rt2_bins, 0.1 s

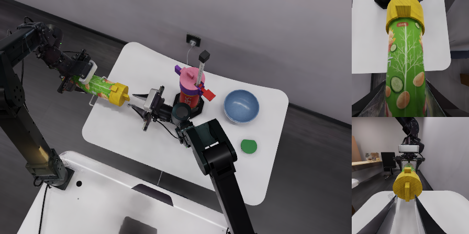R 320 179 107, 1 100 7, 100 -1 1, 36. L 326 356 111, -2 -50 -86, -100 4 1, 68. Camera 75 -68 912, 28 10 -95, 34 -94 0

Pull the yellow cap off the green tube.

0 129 134 128 128 128 128 151 128 128 128 128 128 128 177
